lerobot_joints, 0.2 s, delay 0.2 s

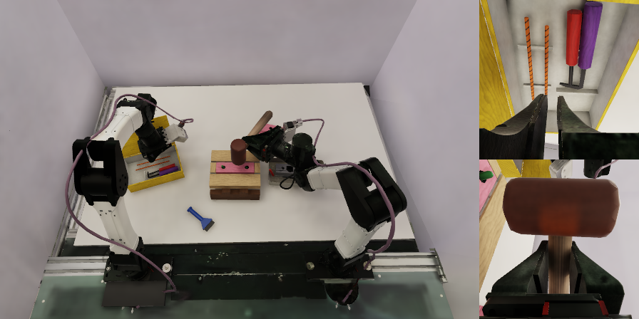R joints 24 97 37 53 -27 87, 356 -34 178, 63 77 -9, 7 7 100, 25. L joints -3 112 88 -62 7 66, 366 300 75, 5 -12 -99, -93 -36 0, 13. Camera -177 -4 944, 52 0 -85, -1 -100 0
{"right_j1.pos": 23.8, "right_j2.pos": 97.4, "right_j3.pos": 37.3, "right_j4.pos": 53.3, "right_j5.pos": -27.1, "right_j6.pos": 87.3, "right_grip.pos": 28, "left_j1.pos": -2.7, "left_j2.pos": 112.0, "left_j3.pos": 87.6, "left_j4.pos": -62.4, "left_j5.pos": 7.3, "left_j6.pos": 65.9, "left_grip.pos": 14}

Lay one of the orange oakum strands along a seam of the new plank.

{"right_j1.pos": 23.8, "right_j2.pos": 97.4, "right_j3.pos": 37.3, "right_j4.pos": 53.4, "right_j5.pos": -27.1, "right_j6.pos": 87.3, "right_grip.pos": 1, "left_j1.pos": -1.3, "left_j2.pos": 113.1, "left_j3.pos": 89.8, "left_j4.pos": -64.4, "left_j5.pos": 6.8, "left_j6.pos": 70.9, "left_grip.pos": 14}
